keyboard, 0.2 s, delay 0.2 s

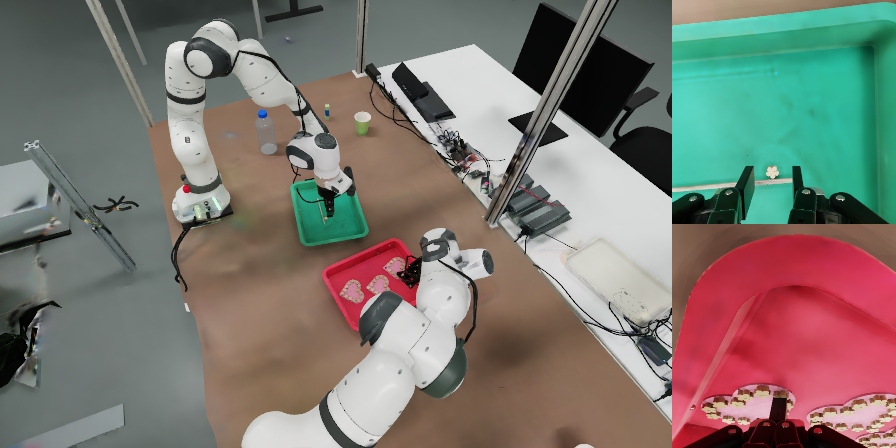R 226 1173 677, -56 76 32, -50 0 -87, 0. L -27 1140 938, 2 100 2, 14 2 -99, 33. Camera 1196, 0 79 61, 100 0 0

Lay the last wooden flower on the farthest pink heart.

L> f1 x1
